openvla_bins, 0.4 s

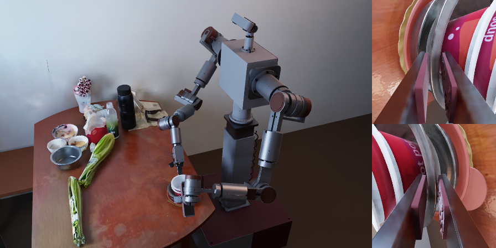R -27 275 1805, 11 98 -18, -10 19 98, 9. L -7 355 1689, -10 19 98, -11 -98 18, 10. Camera 1318, 0 -83 -56

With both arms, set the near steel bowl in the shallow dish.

128 133 131 128 128 128 0 128 133 131 128 128 128 0
